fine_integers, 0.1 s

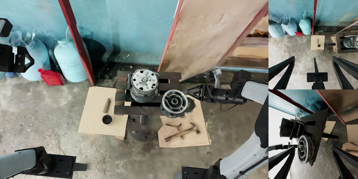R 337 -252 37, 25 83 -50, 28 -56 -78, 97. L 273 351 310, 48 -1 -88, -2 -100 0, 98. Camera 7 -26 760, 41 4 -91, 9 -100 0
33742,-25180,3711,-21207,-1657,-4408,9745,27314,35143,31029,30383,-281,7748,9819

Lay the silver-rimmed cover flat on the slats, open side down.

32433,-25215,2843,-20696,771,-3151,9815,27307,35136,31038,30380,-287,7750,9820
